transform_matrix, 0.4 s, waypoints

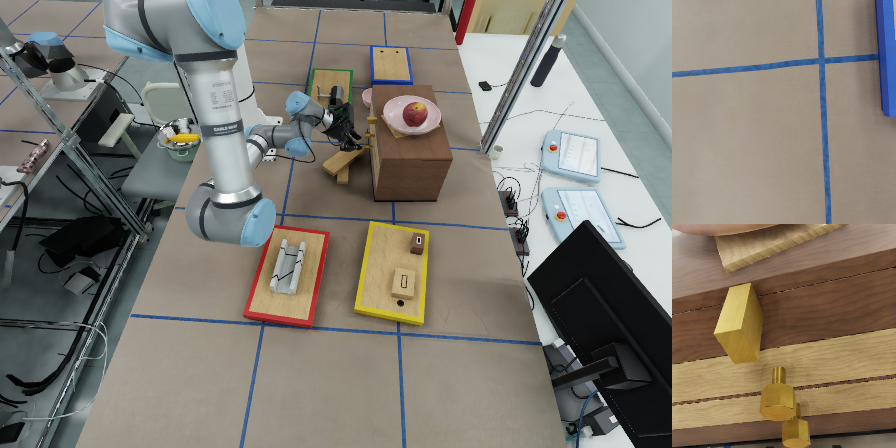R 457 -135 119, 68 23 -70, 7 -97 -25, 42. L 458 829 232, -5 10 -99, -7 -99 -10, 88. Camera 415 -1131 1006, -2 57 -82, 100 5 1
right matrix: 0.730 0.073 0.679 0.457 -0.117 -0.966 0.230 -0.135 0.673 -0.247 -0.697 0.119; gripper: 0.042
left matrix: 0.996 -0.073 -0.048 0.458 -0.068 -0.992 0.102 0.829 -0.055 -0.098 -0.994 0.232; gripper: 0.088

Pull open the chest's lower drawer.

right matrix: 0.727 0.067 0.683 0.488 -0.126 -0.965 0.229 -0.120 0.675 -0.253 -0.693 0.088
